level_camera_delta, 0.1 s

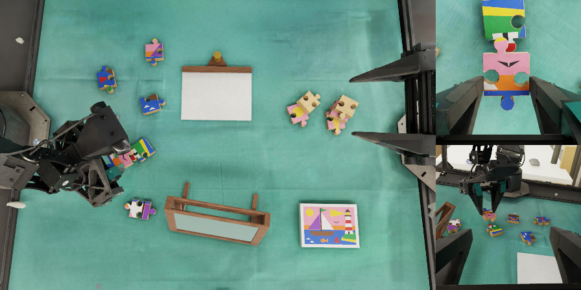R 186 396 128, -100 5 -1, -2 -16 99, 65. L -204 616 88, 29 94 17, 55 -2 -84, 37. Camera 664, 0 98 19, 100 0 0

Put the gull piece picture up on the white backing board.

R500500500 L536496517498485500489
